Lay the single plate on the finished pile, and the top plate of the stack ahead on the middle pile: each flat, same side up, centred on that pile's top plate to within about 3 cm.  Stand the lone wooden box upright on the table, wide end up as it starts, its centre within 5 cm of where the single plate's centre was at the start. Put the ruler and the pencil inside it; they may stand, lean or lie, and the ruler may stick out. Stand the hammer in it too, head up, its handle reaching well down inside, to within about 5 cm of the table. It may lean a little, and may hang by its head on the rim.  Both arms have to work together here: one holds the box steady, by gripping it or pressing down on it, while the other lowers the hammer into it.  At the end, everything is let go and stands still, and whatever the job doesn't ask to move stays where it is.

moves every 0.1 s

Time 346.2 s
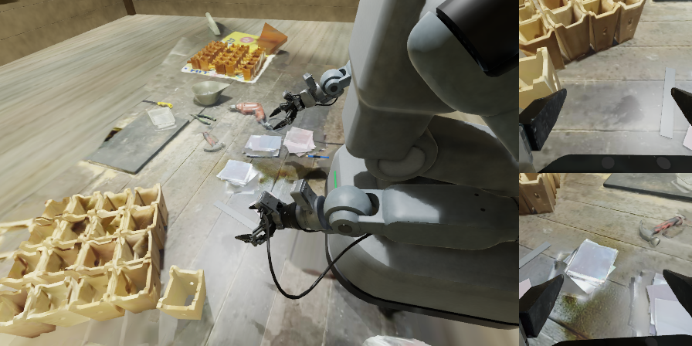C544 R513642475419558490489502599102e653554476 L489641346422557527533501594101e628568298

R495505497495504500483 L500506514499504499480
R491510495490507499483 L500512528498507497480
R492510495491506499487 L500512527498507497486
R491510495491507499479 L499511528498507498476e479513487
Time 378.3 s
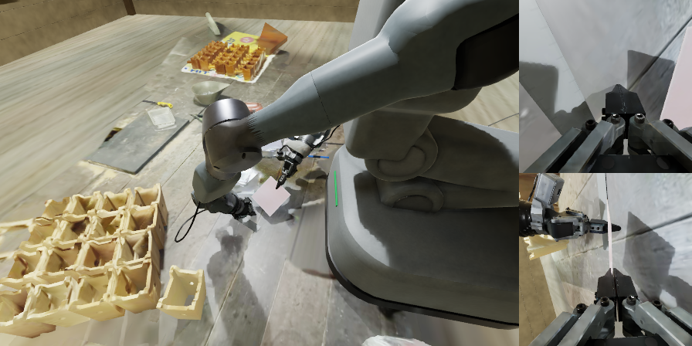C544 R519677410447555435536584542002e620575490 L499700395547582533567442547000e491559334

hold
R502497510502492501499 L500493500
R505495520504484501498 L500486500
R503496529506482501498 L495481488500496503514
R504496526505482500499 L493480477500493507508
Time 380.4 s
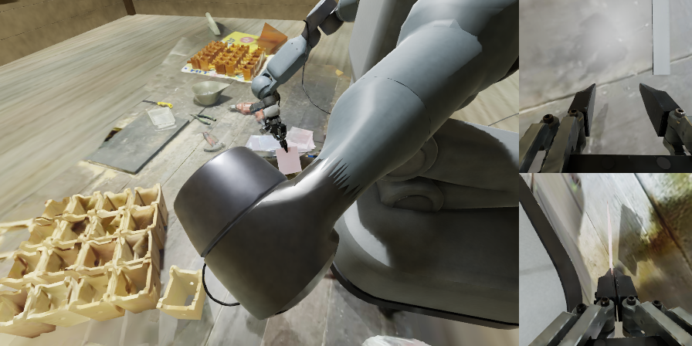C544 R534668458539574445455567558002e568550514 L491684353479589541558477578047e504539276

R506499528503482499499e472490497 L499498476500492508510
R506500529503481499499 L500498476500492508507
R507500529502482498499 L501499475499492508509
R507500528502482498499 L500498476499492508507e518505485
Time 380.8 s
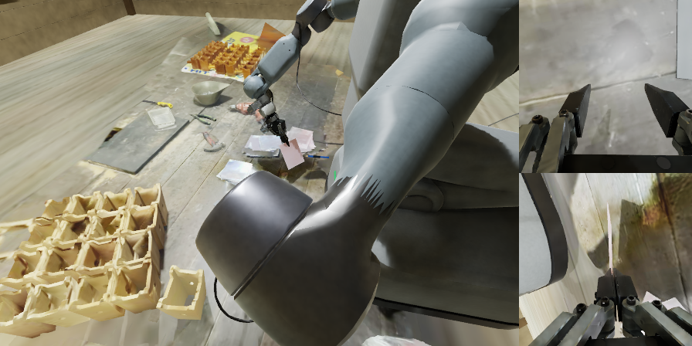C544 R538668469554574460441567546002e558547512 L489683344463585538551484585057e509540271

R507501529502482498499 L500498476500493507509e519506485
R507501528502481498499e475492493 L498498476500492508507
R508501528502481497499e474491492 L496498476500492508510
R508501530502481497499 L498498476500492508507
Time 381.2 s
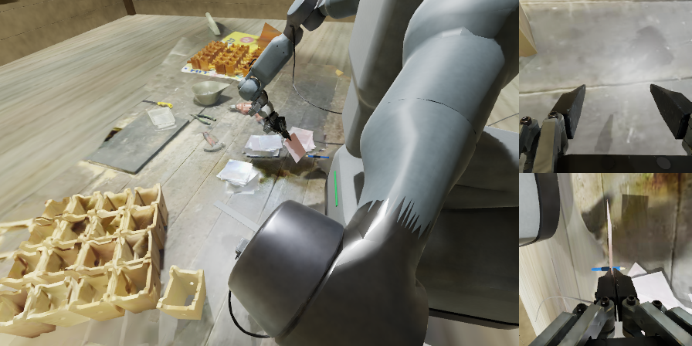C544 R541669480565573478433568529002e549545509 L488681335449579534543489590068e516542266

R509502530501482497499 L496498474499492509509
R509502529501482496499 L498499475499492508506e520509490
R509503528501482496499e479496489 L497499474499492508510e523510488
R509503528501482496499e478495489 L496498473500491508507
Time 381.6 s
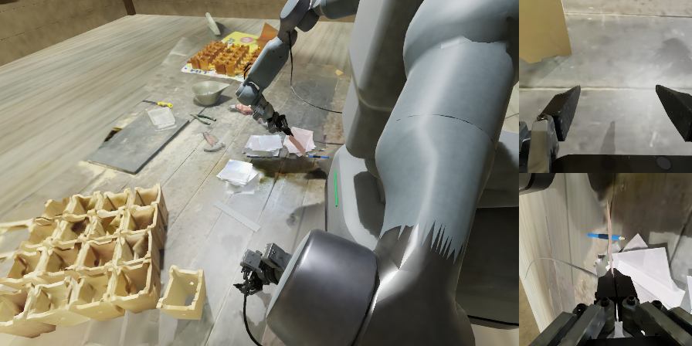C544 R545670491572569497431572510002e543545506 L487680326436572527533494594078e522546263

R509502531501481496499 L496498474500492508510
R510503530501482495499 L496499474499492508507
R510503528501482495499 L495499474499492508509e523512493
R510504528500482495499e483498489 L494499476499493509507e530513490
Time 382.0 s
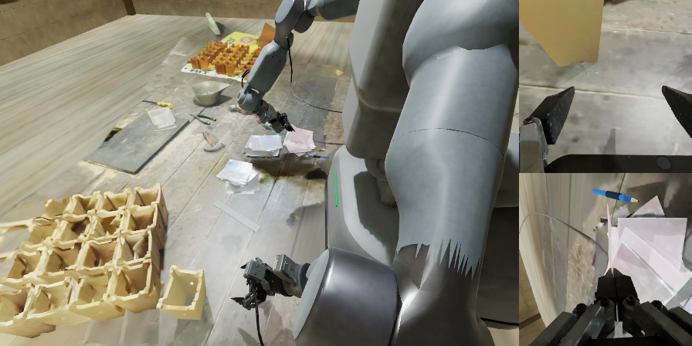C544 R549672503574564517436576492002e537546502 L485678317425563520524497597089e528550261

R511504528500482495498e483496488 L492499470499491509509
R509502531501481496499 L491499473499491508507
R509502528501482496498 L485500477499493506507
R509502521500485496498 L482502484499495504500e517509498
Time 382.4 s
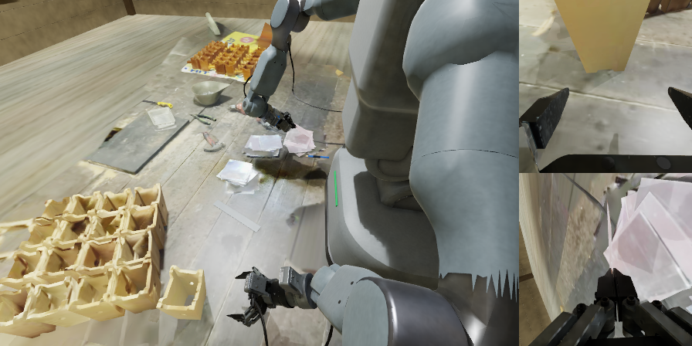C544 R553673514571560537445580477002e533545499 L480678309418556512514499599098e539555259

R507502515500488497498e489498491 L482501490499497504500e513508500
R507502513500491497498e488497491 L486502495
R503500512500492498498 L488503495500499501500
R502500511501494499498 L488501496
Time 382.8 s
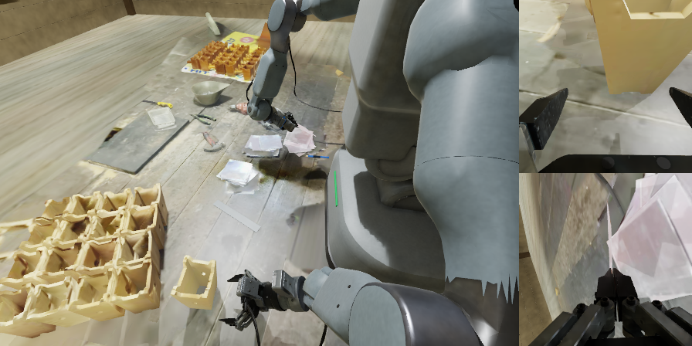C544 R555674519568558546451582470002e529545496 L475679307416554511512499599099e542558259

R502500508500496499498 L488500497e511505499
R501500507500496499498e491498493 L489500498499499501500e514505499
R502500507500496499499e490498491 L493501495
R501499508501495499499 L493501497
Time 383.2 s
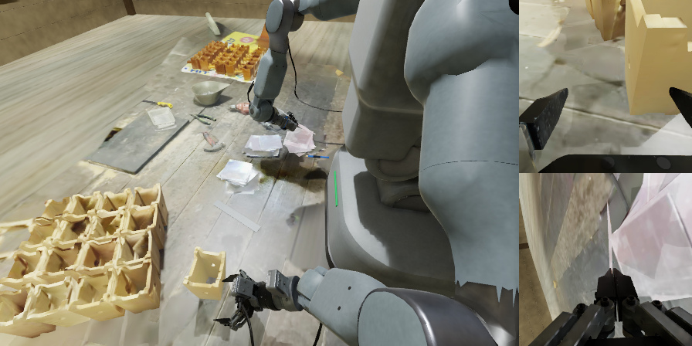C544 R556674521566557549453582467002e527545494 L472679307416553510511499599099e545559259

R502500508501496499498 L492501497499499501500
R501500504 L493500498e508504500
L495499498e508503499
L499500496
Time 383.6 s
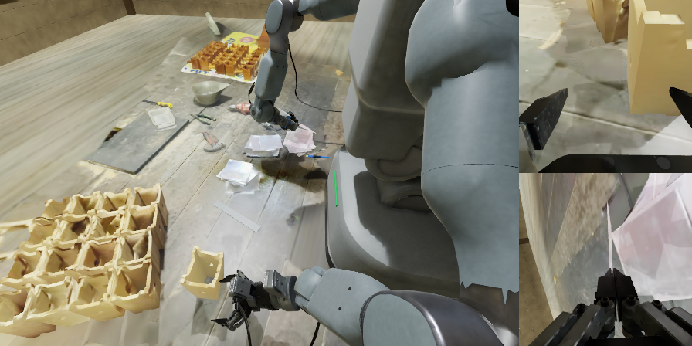C544 R557674522565556551455583466002e527545494 L470679307415552509511500599099e547560259

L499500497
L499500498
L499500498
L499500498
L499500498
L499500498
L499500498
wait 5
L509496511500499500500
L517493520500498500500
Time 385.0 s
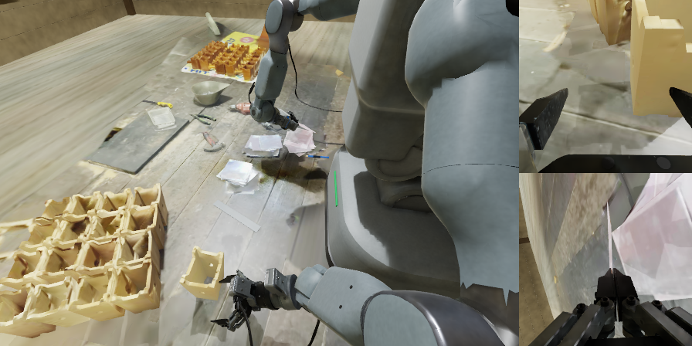C544 R557674522565556551455583466002e527545494 L471678307415551507509502600099e547560259

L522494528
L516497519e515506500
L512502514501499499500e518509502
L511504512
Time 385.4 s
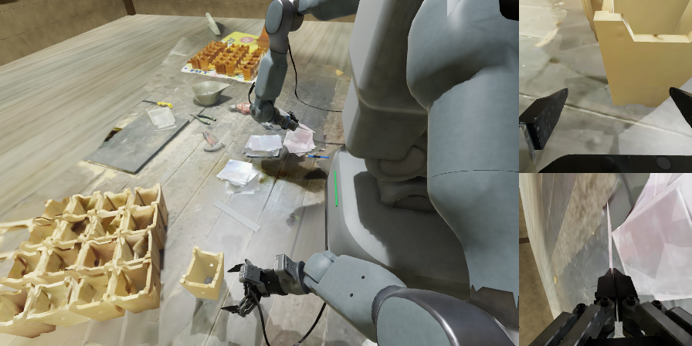C544 R557674523565556551455583466002e527545494 L476677313415552506508501600099e551562259

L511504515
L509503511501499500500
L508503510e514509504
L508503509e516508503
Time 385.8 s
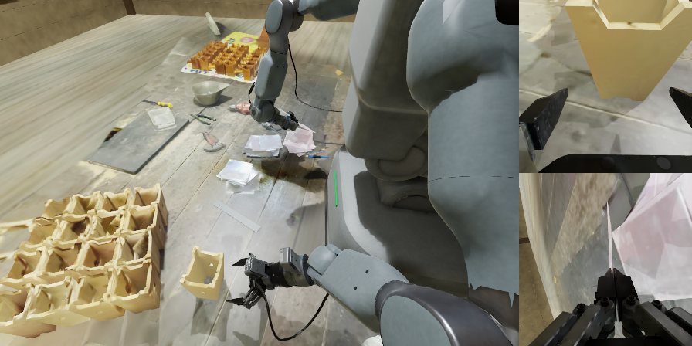C544 R557674523565556551455583466002e527545494 L480678319415552506507500600099e555566261

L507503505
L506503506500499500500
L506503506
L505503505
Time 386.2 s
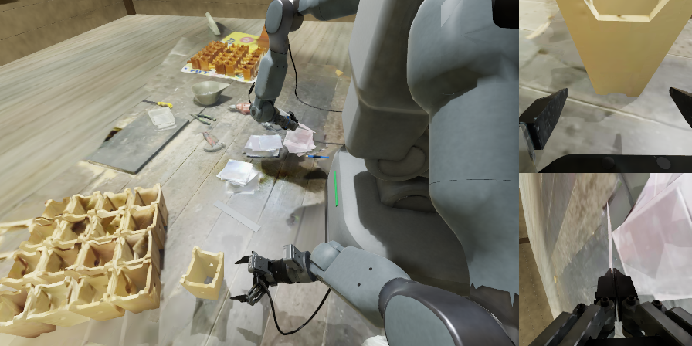C544 R557674523565556551455583466002e527545494 L481679321414552505506500600099e557568262

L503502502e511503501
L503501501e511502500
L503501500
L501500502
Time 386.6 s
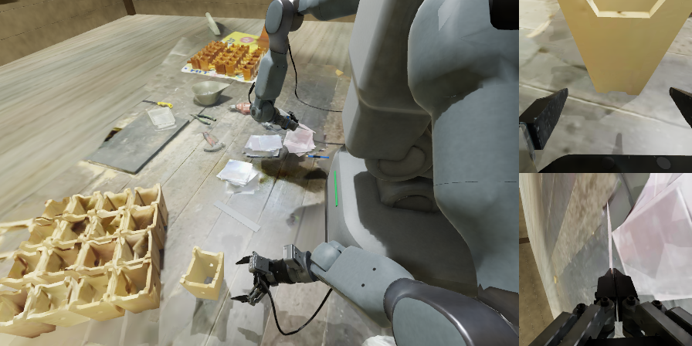C544 R557674523565556551455583466002e527545494 L482679320415552505506501600099e560569262

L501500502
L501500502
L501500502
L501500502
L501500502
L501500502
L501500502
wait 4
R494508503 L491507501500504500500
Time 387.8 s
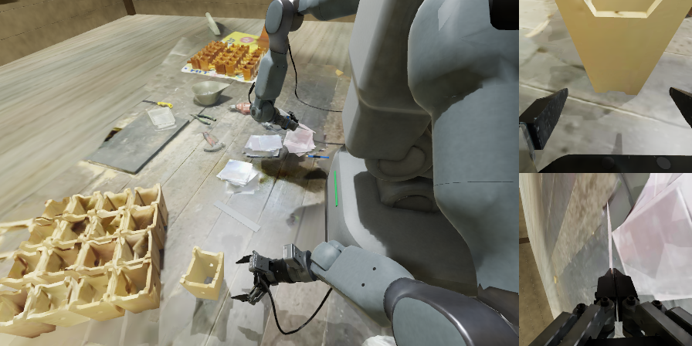C544 R556675523565556551455583466002e527545493 L482680322415552507507500600099e559569263

R488515506 L481513501500509500500
R492514504 L476512496499506500500
R498509502 L479511495e503508506
R501505499500500500517 L483509500e507511508
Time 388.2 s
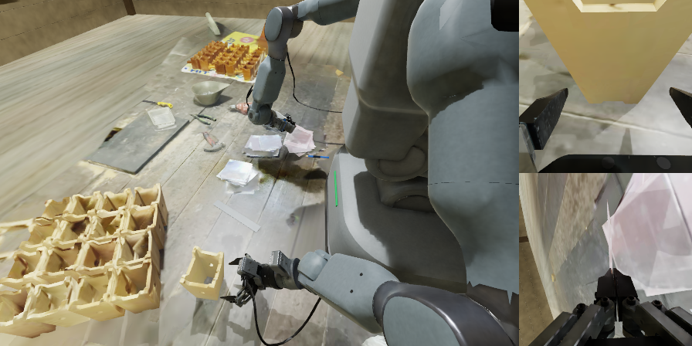C544 R553679524565556552455583466003e526550490 L474684323416552513515499599099e558571264

R501503498499500500517e495501494 L486509498
R496508495499500500513e493507488 L486509496
R490512495 L484508499
R489519492 L482507499
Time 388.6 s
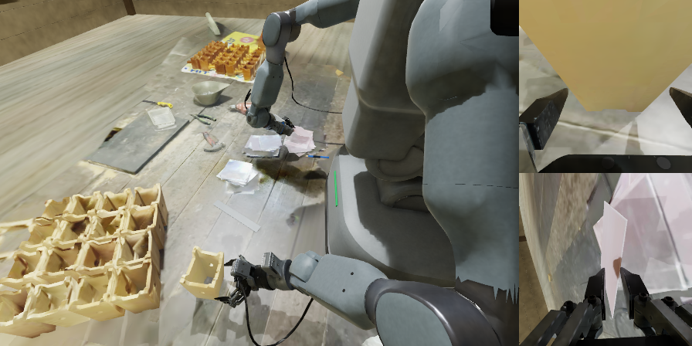C544 R551683522564557552455582465018e524553486 L469688323416553512514499599099e558575267

R490522491 L482508499e502511510
R491522492 L484507498e504510509
R492521494 L488507497
R490513493 L494505497499500500491
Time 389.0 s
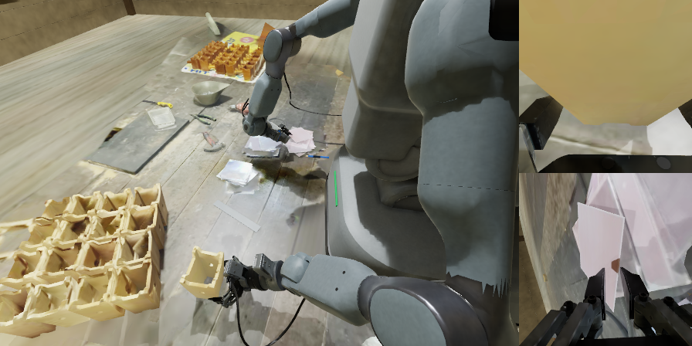C544 R547691519564557552455582465018e525562479 L464691324416553512514500599098e559578270

R487505490 L495501498500500500491
R484492488 L496500498500500501460
R485482487 L497500497500499501460
R500478486499498504505 L500496498500499500460
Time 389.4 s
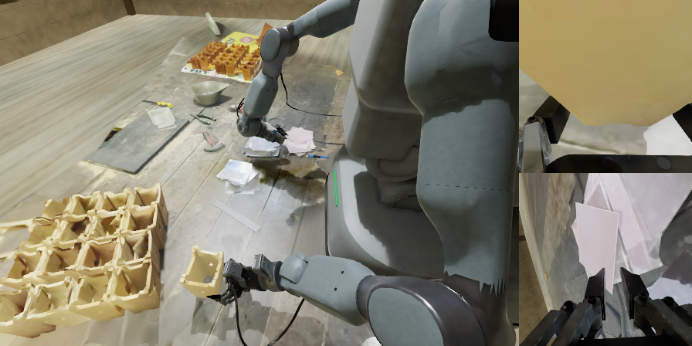C544 R541687515563558552454582466018e522559478 L464691324416552512514500599084e559578270

R518478485498495507505 L503493497500500500460
R532477482496493506500e492453524 L504491498500500501460e509496495
R531483479494490508500e496460519 L514486503500507501490e511487487
R528487482494488510500 L524481508500514500490
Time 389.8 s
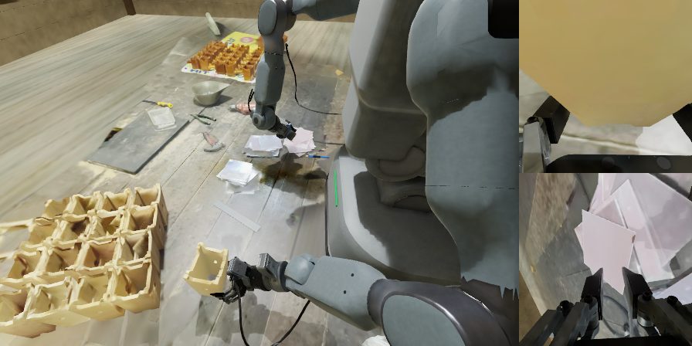C544 R548680510546568557447573457022e520542487 L468687324417552518521500598084e561575267

R525492486496493505500 L518486503500510500490
R522496486495492505506 L511493516501512500490
R517499488494489511506 L510496530501517500490
R527498486493488511506 L508496529500519501490
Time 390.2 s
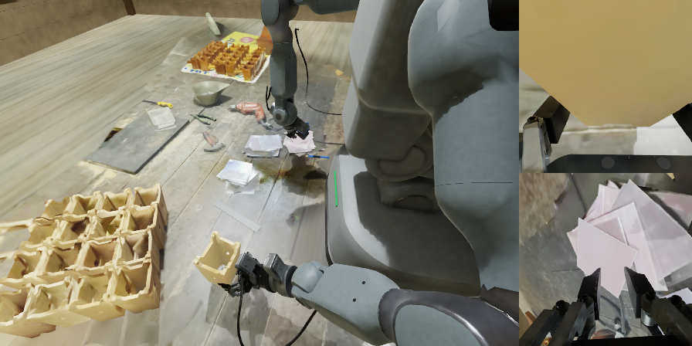C544 R554679505527577557444561444027e522537492 L475684332423553536542499591084e560569263

R528500485493488510500 L506495529500519501490e497497498
R526501485493488510500 L507497527500519501490e497498499
R527502486493488509500e531511525 L506497526500518501490
R529502487493488508500e567515550 L506498526499519501490
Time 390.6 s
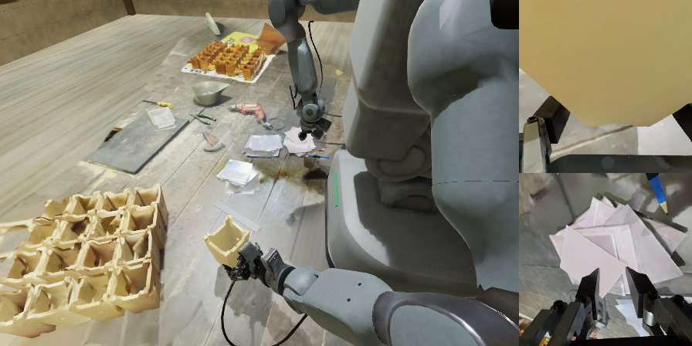C544 R560680500501585552449546427029e532539499 L479684345436552557566499575084e558569262

R531503486492490509500 L506497528500519501490
R528504485492489510500e578511539 L508498529500519501490
R529504486492489508500 L510499531500519501490
R527504487492489507500 L511498532500518500490
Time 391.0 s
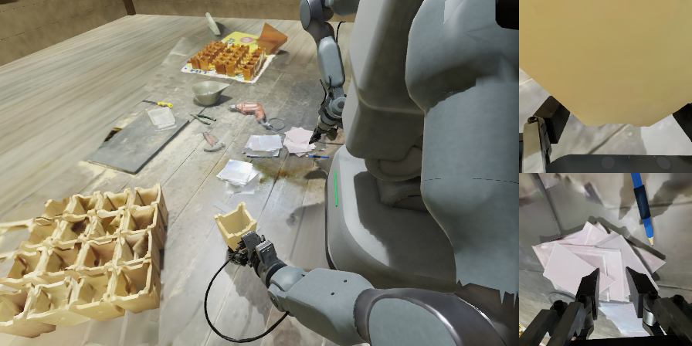C544 R569682494479589540458529414029e560543514 L485683358455552573585499553084e553570264

R523504489492489507500e554500514 L511498531500517500490
R518503495495494504500e541499509 L506498520500511501490e496507506
R517504498496494504500 L507500521500511501490e497508508
R513505491494490507500 L512501526500514501490
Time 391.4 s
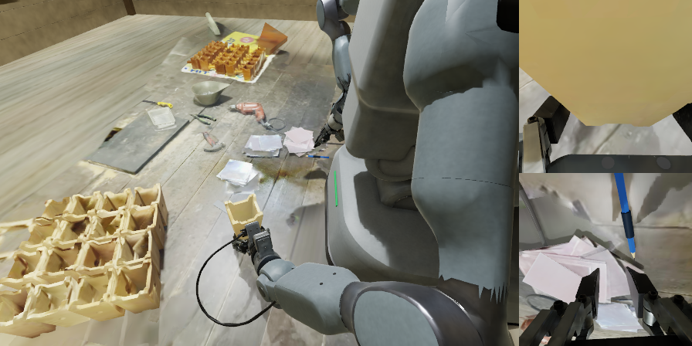C544 R573683490467590529467518407029e574543518 L490683367468552579593499538084e551572266

R519505497496492504500e536499503 L509499524501511501490
R519507498497493504500 L509499523501511500490
R515509494495491506500 L515501526500513500490
R520510496495492505500 L512500528500512501490
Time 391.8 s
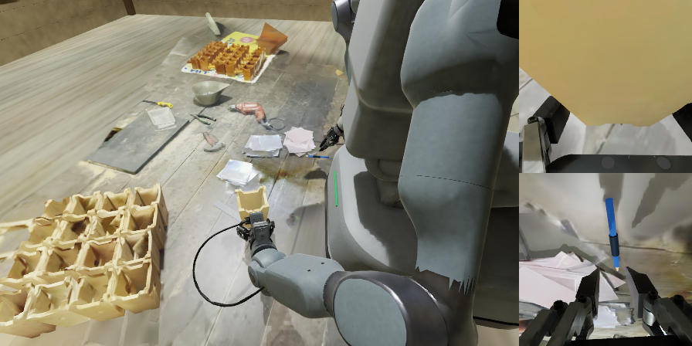C544 R580686485455588514481506402029e590544518 L497684380486552584598499517084e546576271

R522516498497493504500 L514500528500512501490
R523523494496492504500 L516501528500513501490
R525525492496492504500 L516501530501513500490
R517515502499496502500 L515501529500512500490
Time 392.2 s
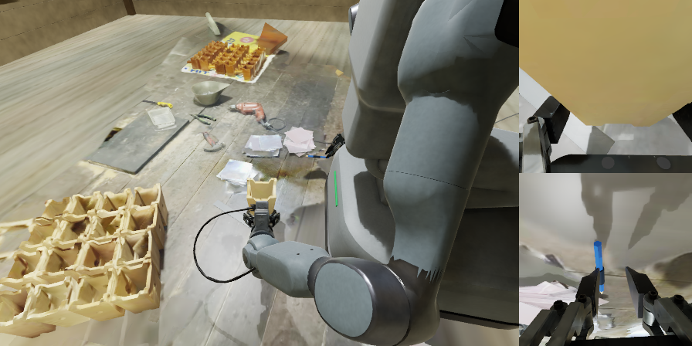C544 R588694481449586503492499400029e605548514 L505684392502552586600499499084e542580277

R508505507 L513502525500511501490
R499501505 L512500522500510501490e494510516
R500500502 L509501517500508500490e496509513
R501500502e511496498 L502499511501504500490
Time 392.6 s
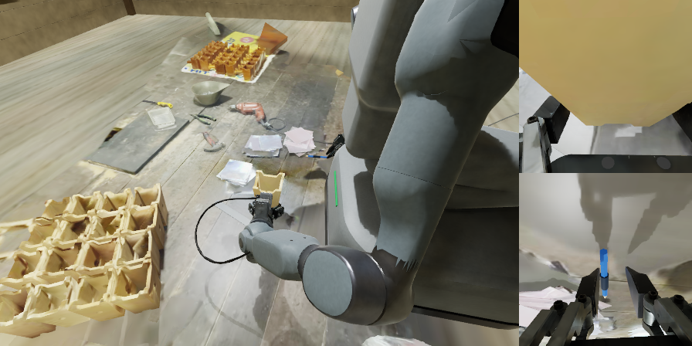C544 R588695482449586503493499400029e607548514 L510685401513552585599499485084e539583283

Re513495498 L499504506
R502500503 L499508505500502501490
R501500502 L501508506500503500490
R501500502 L499506505
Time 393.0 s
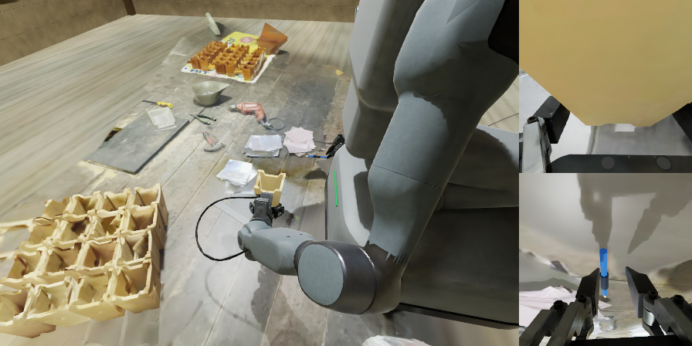C544 R588695482449586503492499400029e610547513 L511688403515551584598499482084e538585287

R501500502 L498506503500502501490
Re510496498 L500506503
Re512496498 L499505504500502500490
R502500502 L499504504
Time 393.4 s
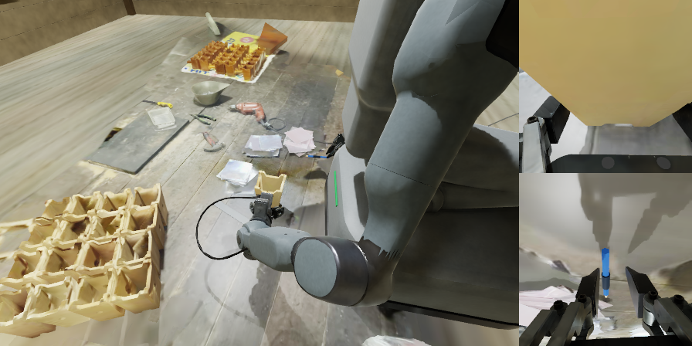C544 R588695482449586503492499400029e612546513 L512690404518552584598499480084e537587289

L498502502
L498501500
L498500500
L498499501
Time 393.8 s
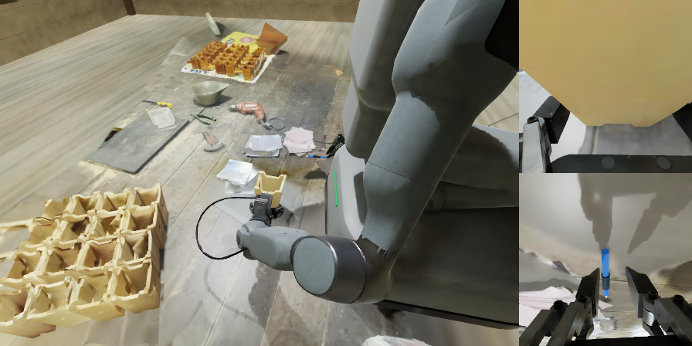C544 R588695482449586503492499400029e613546513 L512691405518552584598499480084e537587290

L498499501
L498499501
L498499500
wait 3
L500500500500501500518
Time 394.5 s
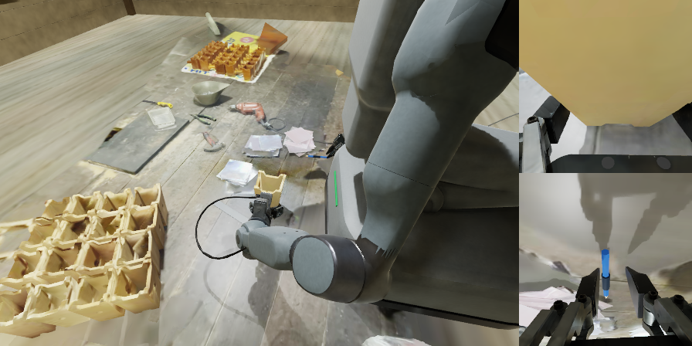C544 R589695482449586503492499400029e613546513 L511691405518552584598500480084e536587290

L500500500500501500518
L500500500500500500515
L501501499500500500505
hold
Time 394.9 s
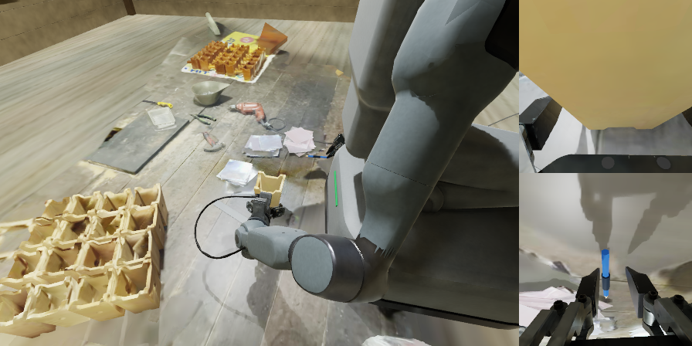C544 R589695482449586503492499400029e613546513 L511690405518551584598500479100e536587290

L501502499
L501502499
L499496489
L497489479
L493481464
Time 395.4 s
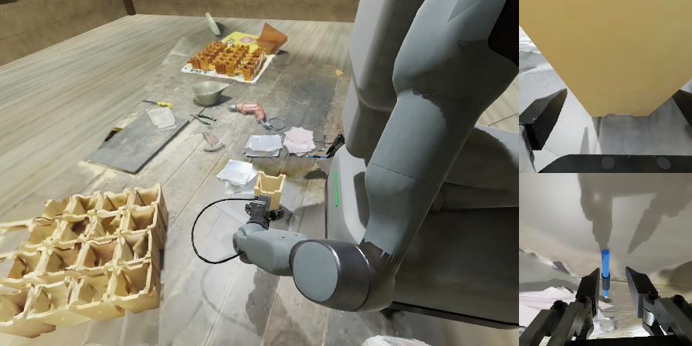C544 R589695482449586503492499400029e613546513 L510687399518551584598500479100e536584286

L493474459
L493482468498505506496
L495490481496511512500
L495493493496513513492
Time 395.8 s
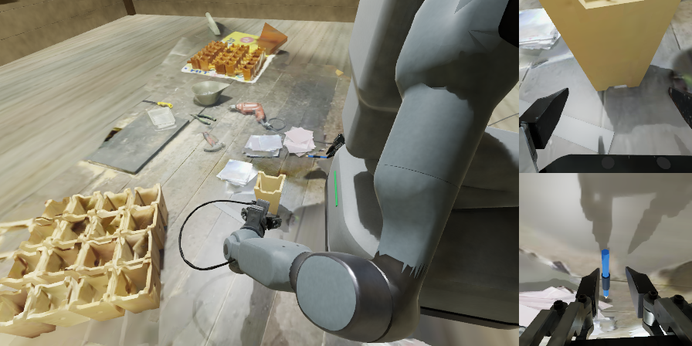C544 R589695482449586503492499400029e613546513 L506681387520557580595509469097e535576277

L494496494495512513494
L496499496495512513491
L496499496496512513494
L495500496496512513491
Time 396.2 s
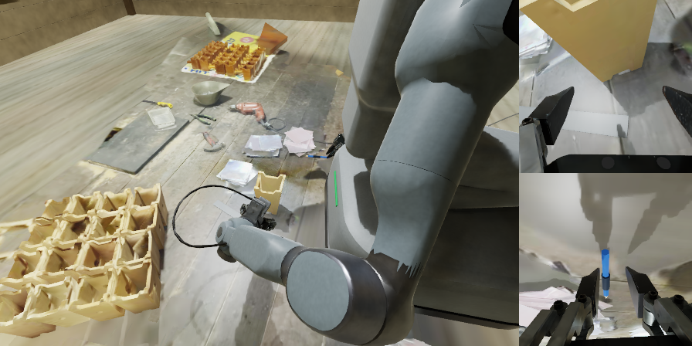C544 R589695482449586503492499400029e613546513 L504681384522566572584524452087e532573276

L495501496495512513494
L495500498495512513491e498498500
L496500498495512513494e499499499
L496500499496512513492
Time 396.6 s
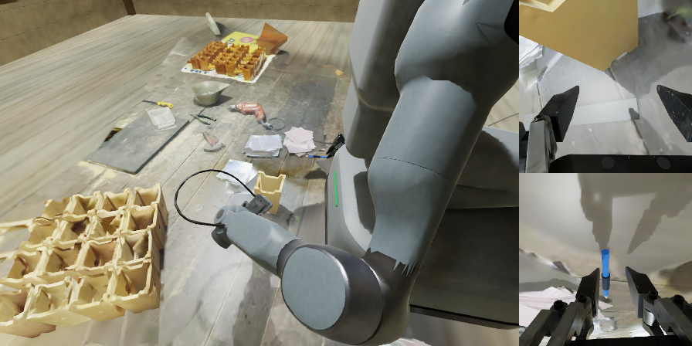C544 R589695482449586503492499400029e613546513 L502682383520576562568535435078e530572275

L496500499496512513494
L495501498495512513492
L496501498495512513494
L497501499496512513493
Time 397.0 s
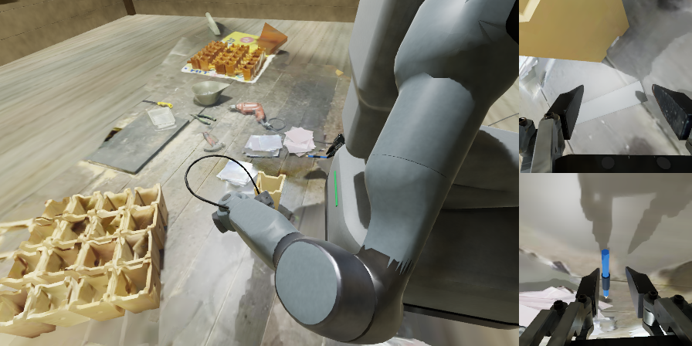C544 R589695482449586503492499400029e613546513 L499682382515583553547541422069e528571276

L497501499496512513495
L496502499495512513494
L496502500496512514500
L497502501496512513494
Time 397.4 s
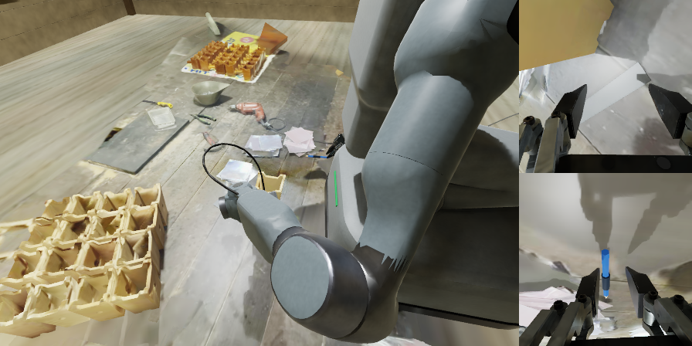C544 R589695482449586503492499400029e613546513 L497683381506589546524543413063e526570276

L499502501495512512500
L497502501495512513495
L498502502496512513500
L499503501496512513500
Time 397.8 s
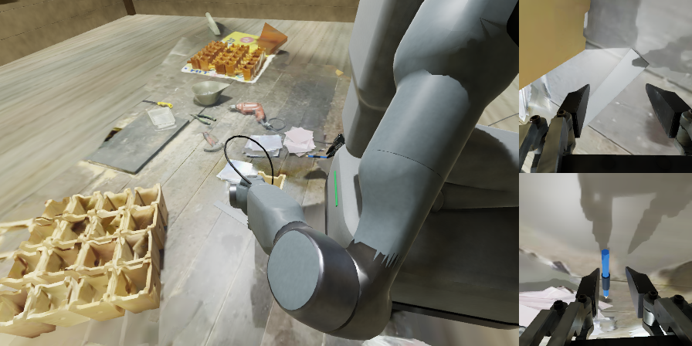C544 R589695482449586503492499400029e613546513 L495684381496592539499539408058e524570277

L498502502496512513500
L499503502495512513500
L498503502495512513500
L499503503496512513494
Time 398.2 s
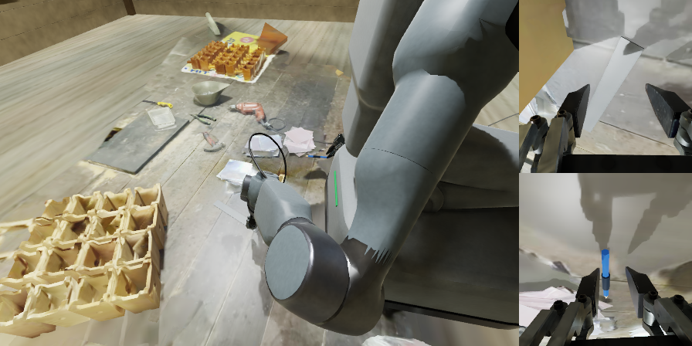C544 R589695482449586503492499400029e613546513 L494686381484593534476529408057e523571279

L498504502496512513494
L500505502495512513494
L499505502495512513500
L500506503496512512500
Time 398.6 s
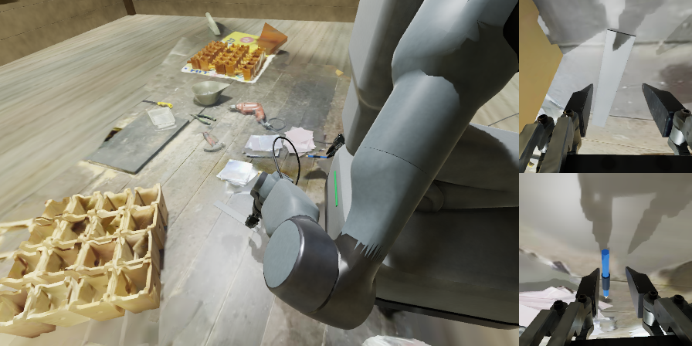C544 R589695482449586503492499400029e613546513 L493687382472591531454516413051e522572281

L499508502496512513500e503508506
L500510501496508510500e504509506
L506512500497504505500
L504510501498504504500
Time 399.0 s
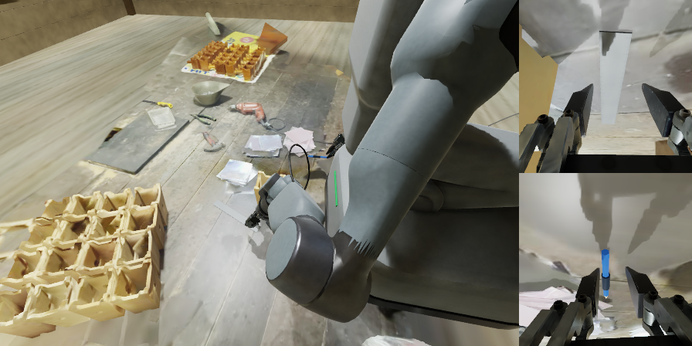C544 R589695482449586503492499400029e613546513 L492690383464588531444506417051e523574283

L503509500498503503500
L503509500499503503500
L503509501499504504500
L503508499499503503500
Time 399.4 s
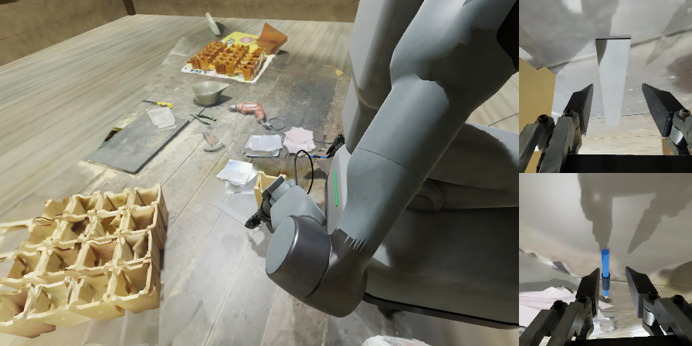C544 R589695482449586503492499400029e613546513 L493693384461587531439501421051e523576285

L503504500
L502502500
L502501500
L502501500
L502501500
L502502499
L502502499
L502501499
L502501500
L502501500
L502501500
L502501500
L502501500
hold
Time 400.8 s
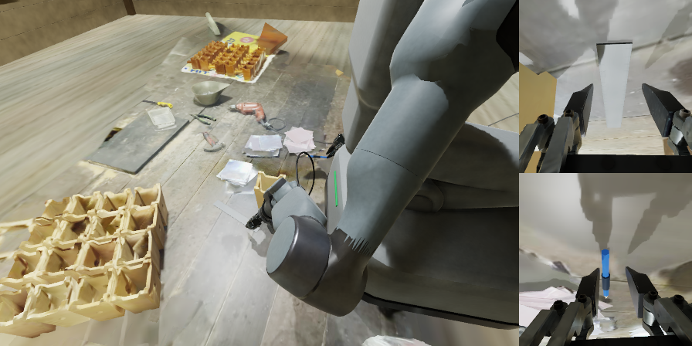C544 R589695482449586503492499400029e613546512 L493694384461586531438501421051e523576286

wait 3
R498502501 L500502500
R496504503500501500500 L500504501
R495504504 L501504501
R494504504 L501504501500499500500
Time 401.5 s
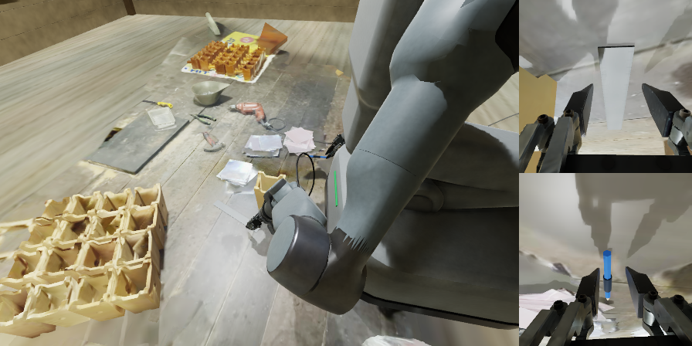C544 R588696483449586504492499400029e613547512 L493695384460586531439501421051e523577287

R495504503500501500500e509500497 L501505500
R495503503e511499496 L500504500
R497503504 L500504500
R496504504501501500500 L500504501
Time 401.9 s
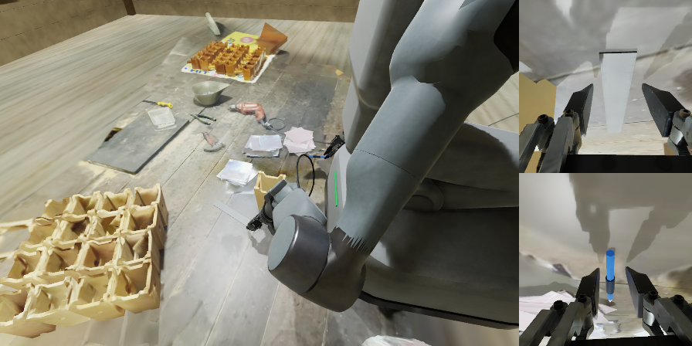C544 R586698484449586504491499400029e616547511 L494697384460586531439500421051e523578287

R496504503 L501504501
R496503502 L500503500
R498503502e509500496 L500503500
R498503501e511499495 L500503500
